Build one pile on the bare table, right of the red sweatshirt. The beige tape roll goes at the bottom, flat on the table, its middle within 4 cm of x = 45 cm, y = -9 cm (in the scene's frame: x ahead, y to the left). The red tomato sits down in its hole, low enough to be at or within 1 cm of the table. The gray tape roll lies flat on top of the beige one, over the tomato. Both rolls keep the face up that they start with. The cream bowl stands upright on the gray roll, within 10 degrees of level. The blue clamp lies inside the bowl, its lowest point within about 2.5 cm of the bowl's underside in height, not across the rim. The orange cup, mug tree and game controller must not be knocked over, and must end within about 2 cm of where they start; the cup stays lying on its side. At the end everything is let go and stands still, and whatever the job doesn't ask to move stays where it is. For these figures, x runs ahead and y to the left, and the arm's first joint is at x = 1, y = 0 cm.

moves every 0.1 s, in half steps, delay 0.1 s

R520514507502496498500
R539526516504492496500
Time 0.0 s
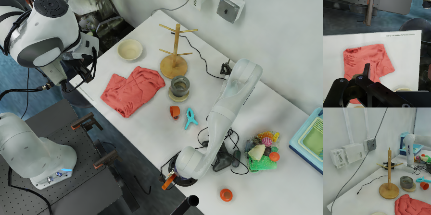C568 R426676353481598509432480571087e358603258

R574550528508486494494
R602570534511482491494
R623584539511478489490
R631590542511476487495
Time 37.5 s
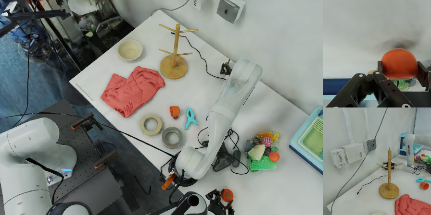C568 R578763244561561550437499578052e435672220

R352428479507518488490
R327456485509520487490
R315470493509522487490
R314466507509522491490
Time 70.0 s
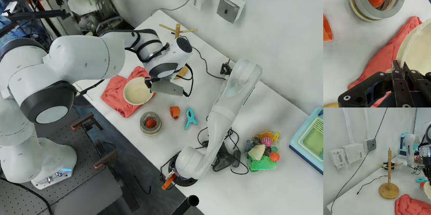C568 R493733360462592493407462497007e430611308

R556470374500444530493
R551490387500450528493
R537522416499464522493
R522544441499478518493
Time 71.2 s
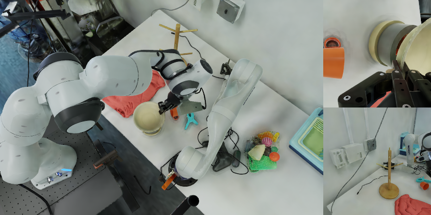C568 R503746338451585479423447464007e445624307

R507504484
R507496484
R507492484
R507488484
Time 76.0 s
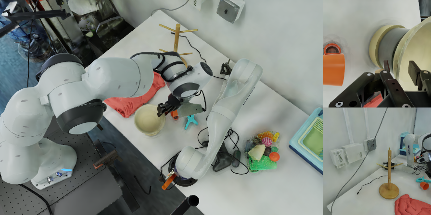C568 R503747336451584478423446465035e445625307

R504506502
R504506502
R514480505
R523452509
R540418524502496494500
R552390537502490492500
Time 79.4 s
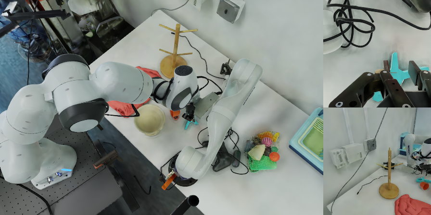C568 R547759335526594477433500426035e447628309

R504502500
R504502502
R504502502
R504502502
R504502502
R504502502
R504502500
R504500500
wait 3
R508512498498506498500
R512524493498510498500
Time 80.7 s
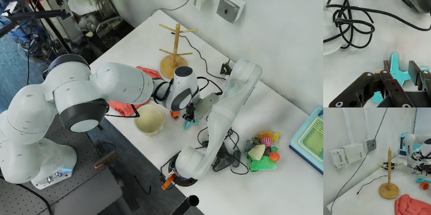C568 R548760335526594476433500426035e447628309

R513536491498514498500
R517544491500514500500
R518546493500510500500
R518546495500508500500
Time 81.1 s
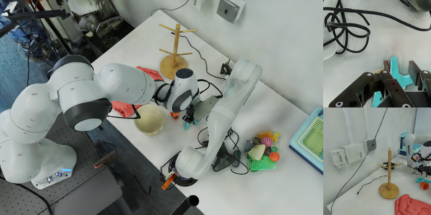C568 R548764333525593474429500430035e449631310

R514542497
R514538499
R510524501
R510512503
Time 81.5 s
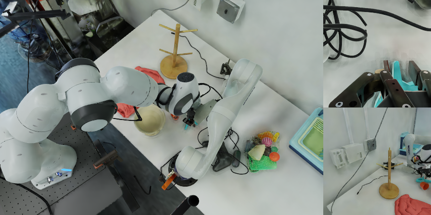C568 R550770332524593474427500431035e451635311

R508504503
R506500504
R506500504
R504500502
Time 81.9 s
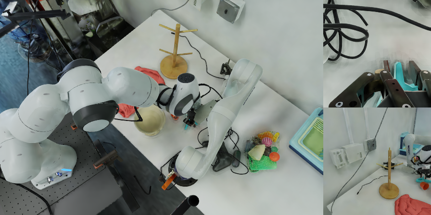C568 R550771332524593474427500431035e452636311

R504500502500502500465
R504502502500502500465
R504502502500502500467
R502502502500502500477
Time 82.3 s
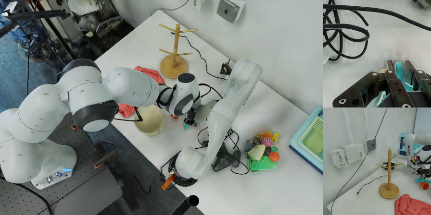C568 R550771332525593474427500431020e452636311

R502502502500502500482
R502502502500502500482
R502502502500502500482
hold
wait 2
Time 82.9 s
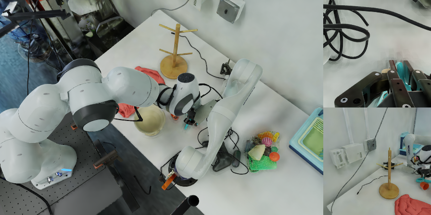C568 R550771332525593474427500432018e452636312

hold
R508480502496504496490
R512458503494508492490
R515420509487512485490
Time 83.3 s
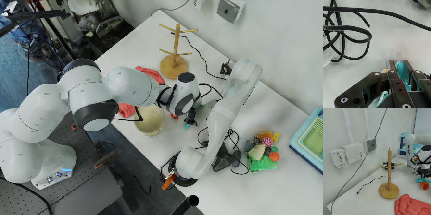C568 R551771333526593473426501433018e451636313

R513388511483516479490
R491366511481512477490
R468356508481508479490
R432360496483502487490
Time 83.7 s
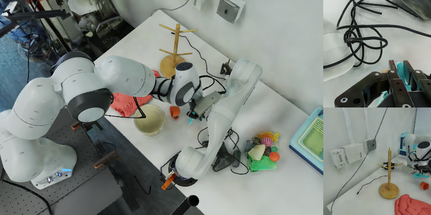C568 R556758337534588466423506437018e446633317

R399368484488498493490
R369384460492494506490
R350398439497492516490
R337412424501490524490
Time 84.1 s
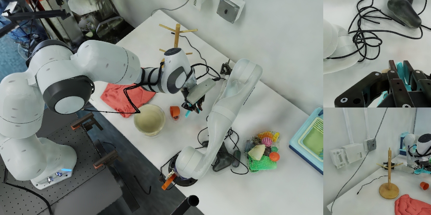C568 R547741339539584463424507436018e436620317

R331424418506486530490
R321434425510484529490
R316438437514482527490
R315450453515480521490
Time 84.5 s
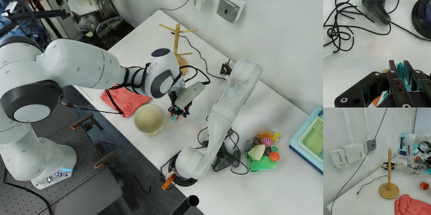C568 R529732329532588465426500433018e423607307

R316462465517480515490
R348498475515482511490
R381532481510486507490
R421546485508488505490
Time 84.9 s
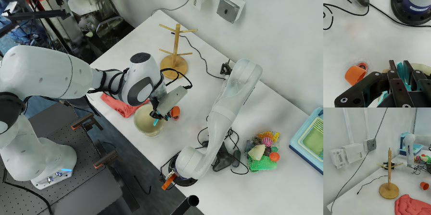C568 R509729325527592473430499428018e410599298

R453548489504490504490
R473530492502494500490
R486514495
R490504497
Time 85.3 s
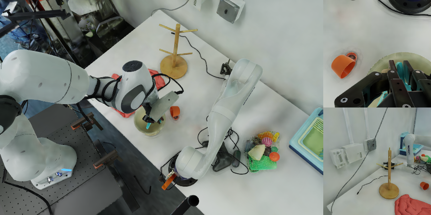C568 R502736324526593475433499426018e409598297

R490498497
R490496497
R490496495
R490496495
R490496495
R490496495
R490496495
